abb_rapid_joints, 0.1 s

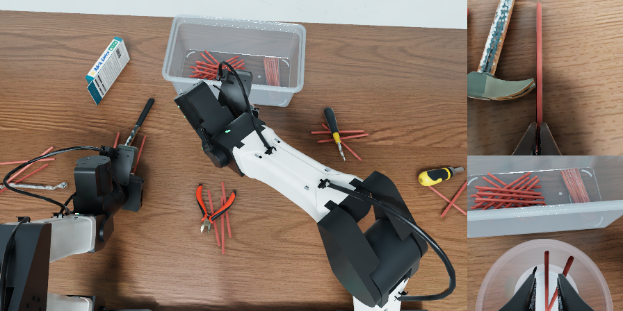R joints 44 113 83 -26 36 40, 420 9 140, 74 -11 -67, -14 -99 1, 16. L joints -2 89 17 24 5 7, 312 236 14, 67 -9 -73, -15 -99 -1, 3. Camera 1 -2 858, 40 1 -91, 4 -100 0
T_ROB_R: MoveAbsJ [43.9,113.1,82.8,-25.6,35.7,39.5], vmax, fine, tool0;
T_ROB_R: g_MoveTo 16.4;
T_ROB_L: MoveAbsJ [-2.2,89.3,17.3,23.7,5.3,7.4], vmax, fine, tool0;
T_ROB_L: g_MoveTo 3.0;

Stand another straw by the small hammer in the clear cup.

T_ROB_R: MoveAbsJ [43.8,110.7,84.5,-28.3,35.4,39.1], vmax, fine, tool0;
T_ROB_R: g_MoveTo 17.7;
T_ROB_L: MoveAbsJ [-2.7,89.7,17.1,22.5,5.6,7.2], vmax, fine, tool0;
T_ROB_L: g_MoveTo 0.0;
